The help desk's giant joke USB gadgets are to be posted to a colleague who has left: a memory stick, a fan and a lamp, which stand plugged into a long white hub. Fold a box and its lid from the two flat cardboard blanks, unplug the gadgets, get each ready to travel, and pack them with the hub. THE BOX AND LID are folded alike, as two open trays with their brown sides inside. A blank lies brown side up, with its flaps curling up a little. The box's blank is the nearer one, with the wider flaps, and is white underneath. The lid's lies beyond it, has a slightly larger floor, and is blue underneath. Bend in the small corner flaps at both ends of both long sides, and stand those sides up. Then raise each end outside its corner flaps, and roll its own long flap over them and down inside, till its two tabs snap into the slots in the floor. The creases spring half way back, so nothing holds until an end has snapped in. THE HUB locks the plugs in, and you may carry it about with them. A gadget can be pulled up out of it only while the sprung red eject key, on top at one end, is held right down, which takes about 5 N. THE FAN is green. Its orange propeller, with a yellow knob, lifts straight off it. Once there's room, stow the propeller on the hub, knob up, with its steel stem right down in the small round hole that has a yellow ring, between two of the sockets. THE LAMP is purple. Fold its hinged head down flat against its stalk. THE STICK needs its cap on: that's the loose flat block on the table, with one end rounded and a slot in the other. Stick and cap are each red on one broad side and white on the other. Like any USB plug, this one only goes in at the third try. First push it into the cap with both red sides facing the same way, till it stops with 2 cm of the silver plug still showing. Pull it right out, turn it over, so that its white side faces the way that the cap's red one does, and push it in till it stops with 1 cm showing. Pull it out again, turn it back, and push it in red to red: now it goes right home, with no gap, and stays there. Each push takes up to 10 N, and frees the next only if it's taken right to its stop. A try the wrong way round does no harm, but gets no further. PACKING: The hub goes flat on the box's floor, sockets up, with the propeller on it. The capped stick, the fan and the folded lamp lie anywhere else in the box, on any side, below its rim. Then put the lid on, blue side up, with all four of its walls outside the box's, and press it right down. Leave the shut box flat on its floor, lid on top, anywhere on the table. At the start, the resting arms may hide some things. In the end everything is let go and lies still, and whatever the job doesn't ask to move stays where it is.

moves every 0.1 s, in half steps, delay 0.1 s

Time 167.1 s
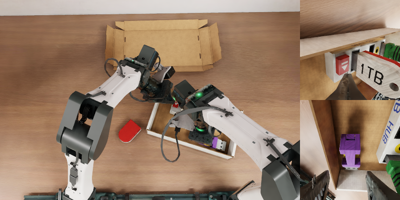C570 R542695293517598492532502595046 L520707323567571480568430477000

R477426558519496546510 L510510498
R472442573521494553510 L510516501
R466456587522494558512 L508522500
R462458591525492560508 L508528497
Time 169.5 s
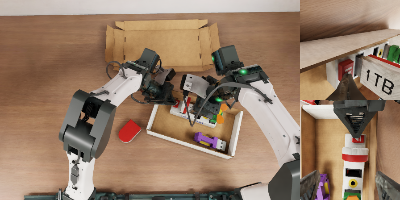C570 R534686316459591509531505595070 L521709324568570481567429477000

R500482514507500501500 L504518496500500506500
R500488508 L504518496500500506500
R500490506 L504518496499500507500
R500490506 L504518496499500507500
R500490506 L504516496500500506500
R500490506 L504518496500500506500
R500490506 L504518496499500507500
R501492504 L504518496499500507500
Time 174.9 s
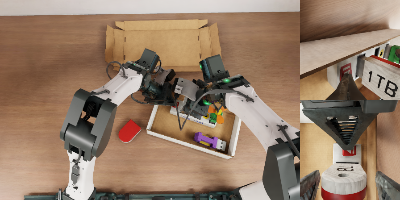C570 R529700321459590514534501594070 L521710324569570480566428478000

R499508496 L474582481492498531500
R499508496 L474582481492498531500
R500508494 L474582481492498531500
R500508494 L474582481492498531500
R500508494 L474582481492498531500
R499508496 L474582481492498531500
R500508494 L474582481492498531500
R499508496 L474582481492498531500
R499508496 L474582481492498531500
R499508496 L474582481492498531500
R499506496 L474582481492498531500
R500508494 L474582481492498531500
R500506497 L474582481492498531500
R501506496 L474582481492498531500
R500506494 L474582481492498531500
R500506494 L474582481492498531500
R500506494499500499495 L474582481492498531500
R500504494500500500495 L474582481492498531500
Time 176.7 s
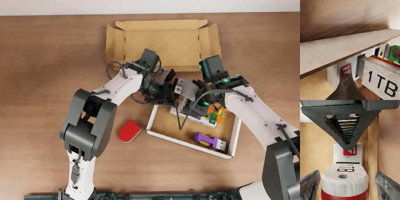C570 R529700321459590514534501594069 L521710324569570480566428478000

R500504494500500500495 L474582481492498531500
R499502496500500500495 L474582481492498531500
R499500499500500500495 L474582481492498531500
R499500499500500500495 L474582481492498531500
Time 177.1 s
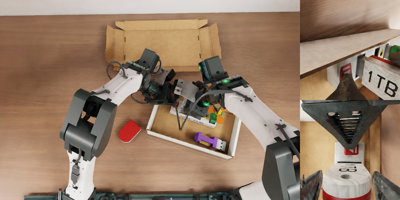C570 R529701320459590513534502594062 L521710324569570480566428478000

R500500500500500500495 L474582481492498531500
R500498500500500500495 L474582481492498531500
R500498500500500500495 L474582481492498531500
R500498500500500500495 L474582481492498531500
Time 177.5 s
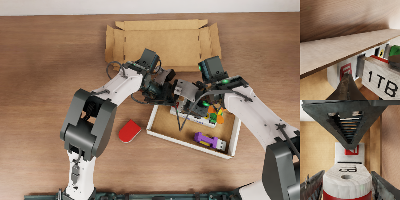C570 R529701320459590513534502594055 L521710324569570480566428478000

R500498500501500501495 L474582481492498531500
R500498500500500500495 L474582481492498531500
R500500500500500500495 L474582481492498531500
R500500500501500501495 L474582481492498531500
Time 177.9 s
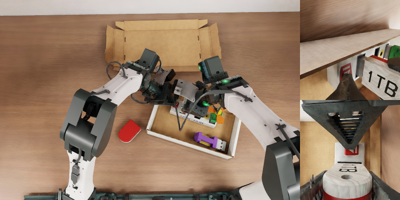C570 R529701320459590513534502594047 L521710324569570480566428478000

R500498500501500501495 L474582481492498531500
R499498499500500500495 L474582481492498531500
R500498500500500500495 L474582481492498531500
R500498500501500501508 L474582481492498531500
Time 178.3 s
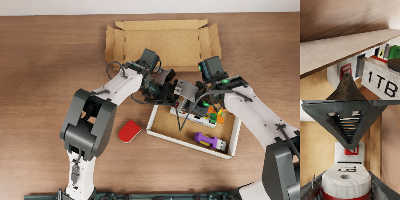C570 R529701320459590513534502594047 L521710324569570480566428478000

L474582481492498531500
L474582481492498531500
L474582481492498531500
L474582481492498531500
L474582481492498531500
L474582481492498531500
L474582481492498531500
L474582481492498531500
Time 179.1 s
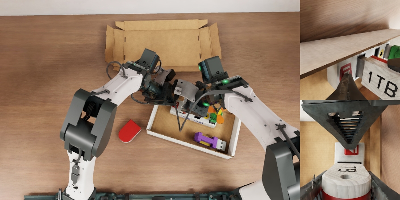C570 R529701320459590513534502594047 L521710324569570480566428478000

R499496501 L474582481492498531500
R496492504503500503500 L474582481492498531500
R496480504 L474582481492498531500
R497470503 L474582481492498531500
R496460504 L474582481492498531500
R496448507 L474582481492498531500
R494440509 L474582481492498531500
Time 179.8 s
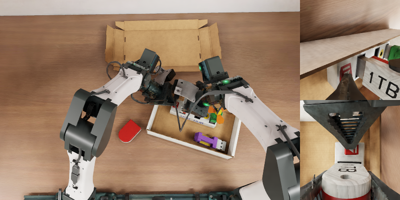C570 R529700320459590513534502594047 L521710324569570480566428478000

R494438509 L474582481492498531500
R493438510504500504500 L474582481492498531500
R493438510504500504500 L474582481493498533500
R493448510504500504500 L474582481493498533500
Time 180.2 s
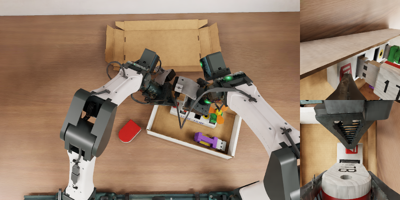C570 R529695319460591512534503594047 L521710324569569480566428478000

R493456513509500506500 L474582481493498533500
R492462514509500506500 L474582481493498533500
R492464514509500506500 L474582481493498533500
R492466514507500504500 L474582481493498533500
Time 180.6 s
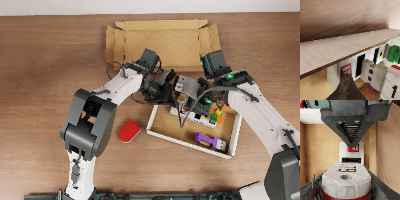C570 R529694319460591511534503594047 L521710324569569480566428478000

R492466514507500504500 L474582481493498533500
R492466514507500504500 L474582481493498533500
R492466514507500504500 L474582481493498533500
R492466514507500504500 L474582481493498533500
R493472510507500504500 L474582481493498533500
R496482504 L474582481493498533500
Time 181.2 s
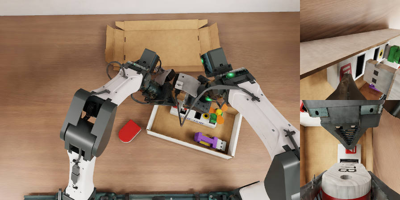C570 R529690321459590514534501594047 L521710324569569480566428478000

R497492500 L474582481493498533500
R497496500 L474582481493498533500
R497496500 L474582481493498533500
R497496500 L474582481493498533500
R497496500 L474582481493498533500
R497496500 L474582481493498533500
R497496500 L474582481493498533500
R497496500 L474582481493498533500
R499496501 L474582481493498533500
L474582481493498533500
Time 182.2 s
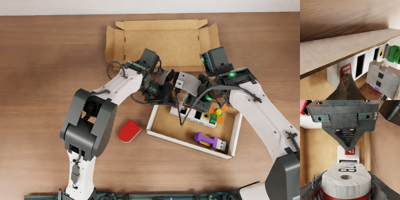C570 R528690321459590515534501594047 L521710324569569480566428478000

L474582481493498533500
L474582481493498533500
L474582481493498533500
R500488492500500500490 L479562485495498528500
R500474486 L484542488498498523500
R498464482500500500490 L490524490499500518500
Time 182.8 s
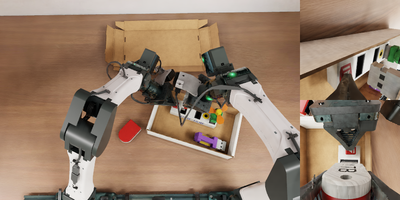C570 R528689320459590514534501594047 L521710324569569480566428478000

R497460483 L494506494500500514500
R498462482 L500486497503500511500
R498466482499500499490 L504472501506500506500
R498478490 L475448515509500506500
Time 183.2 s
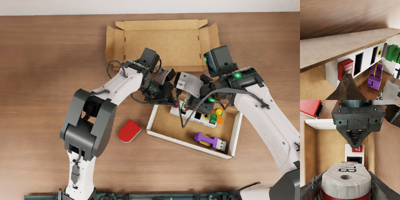C570 R528682316458590513534502594046 L521709323568570478567428480000

R499492499 L444422532511500505500
L426406534521504507514
R501506499 L419398538534508508512
R501506499 L422418497544522523540
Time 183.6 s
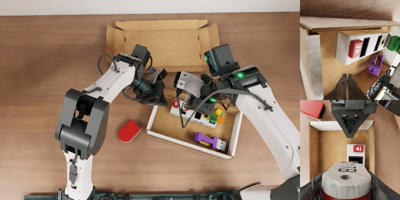C570 R528679315458590514534502594046 L511704321564572473571431486008

R501506499 L423442465550534537533
R501506499 L415468438549540550540
R501506499 L405490425546540559536
R501506499 L404506430543542561531
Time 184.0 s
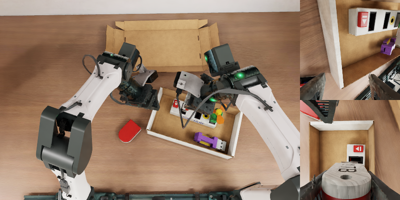C570 R528679315458590514534502594046 L498697313549585478577447466065

R501506499 L400512439544540564515
R501504499 L393520455542540566505
R501504499 L389524465544538567500
R503504500 L419512489536528549500
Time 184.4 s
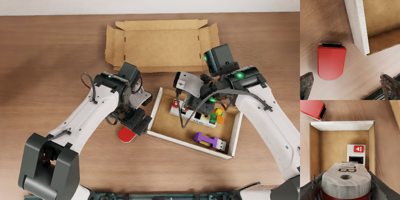C570 R528679315458590513534502594046 L482702298514598485578480441088

R503504500 L452496509527518532500
R503504500 L478486520520508517500
R503504500 L490486519516506510500
R503504500 L495486517516504507500
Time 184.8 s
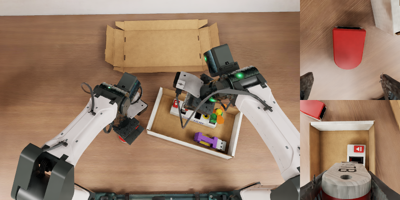C570 R528679315458590513534502594046 L476704297502599490576492435088

R503504500 L497486514514504505500
R503504500 L497486514513504504500
R501504499 L499484513513502504500
R501504499 L499486513513502504500
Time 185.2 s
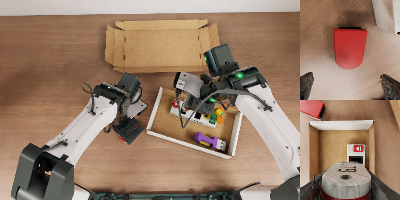C570 R528679315459590514534501594046 L476704297502600490575492435088

L499486513513502504500
L499486513513502504500
L499486513513502504500
L499486513513502504500
L499486513513502504500
L499486510511502503500
L499490507507500501500
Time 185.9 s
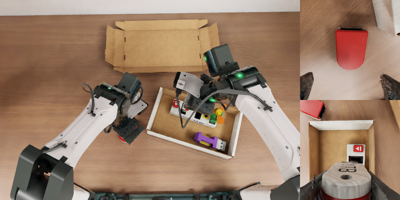C570 R528679315459590514534501594046 L476703298501600493575495434088

L499494504
L500498503
hold
L501498504
L500498503
L500498503
hold
L501498504
L501498504
L501498504
L501498504
L508524500503502500500
L514546497
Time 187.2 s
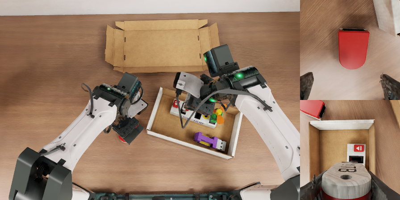C570 R528680315459590513534502594046 L476702299500600496574497433088

L508546486
L501548484493502504500
L500550489494500503500
L498552487493500504500
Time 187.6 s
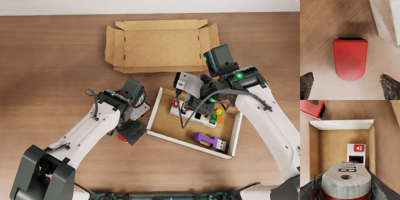C570 R528680315459590513534502594046 L478708300502600499573498431088

L497540486493500504500
L497534489493500504490
L497532492494498503490
L496534490494498503495
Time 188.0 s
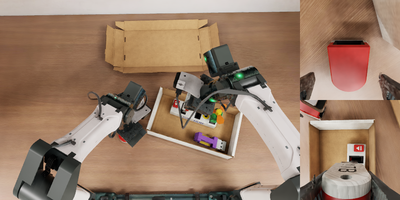C570 R528680315459590513534502594046 L478713299501600499572498431081

L497532489493498504500
L497530489493498504500
L496530490494498503500
L496528490494498503500
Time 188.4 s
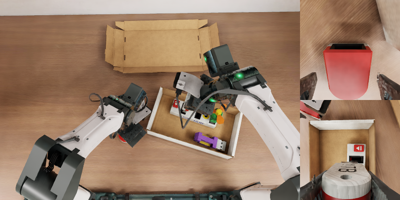C570 R528680315459590513534502594046 L478716299501600499572498431079

L494524489493498504500
L496518490493498504500
L496516490494498503500
L497514492494498503500
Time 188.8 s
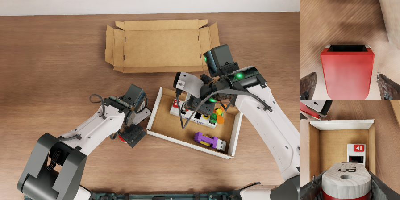C570 R528680315459590513534502594046 L478718299501600498572498431079

L497514492494498503500
L497512492494498503500
L497512492494498503500
L497512492494498503500
L497512492494498503500
L497512492494498503500
L496510493
L497506494
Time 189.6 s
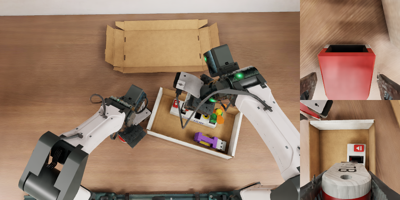C570 R528680315459590513534502594046 L478719298500600497573498431079

L499504496
L499504496
L499502496
L499502496
L499502496
L499502496
L499502496
L497502497
L497502497
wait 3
L499502499500500500460
L499502499500500500460
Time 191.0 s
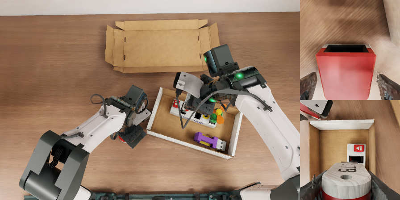C570 R528680315459590513534502594046 L478719298500600497573498432069

L499500499499500499460
L500500500499500499460
L500500500500500500460
L500500500500500500460
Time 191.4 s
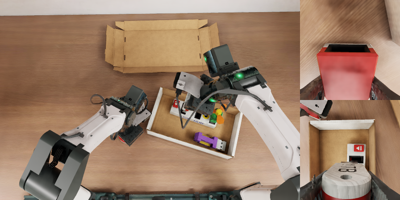C570 R528680315459590513534502594046 L478719298499600496573498432052

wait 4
L501476501507504487490
L503454503518510476490
R483494500486526512490 L506446506528516463490
R466490498472550526490 L516444518535520453490
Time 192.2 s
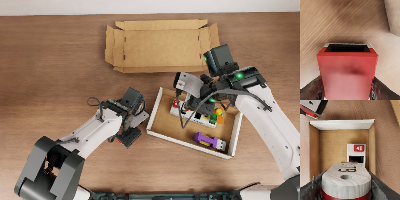C570 R528680315459590513536503593046 L477716297506600503572498430052

R453484497461570537490 L520456514535524450490
R443480495454580545490 L523466508533526449490
R445480491448586548490 L527466507533530449490
R449476490447588549490 L530464509534530447490
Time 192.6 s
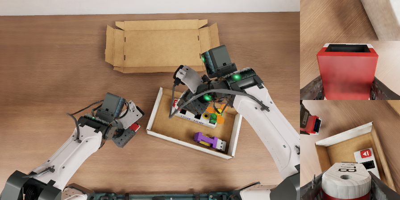C570 R523680316450586514561523576046 L477713300527594519567496425052

R456474488450588538490 L533464509536532446490
R456468488452588526490 L534466508536532446490
R459470491456588511490 L534470502537534444490
R466476498459588496490 L534472499537534444490
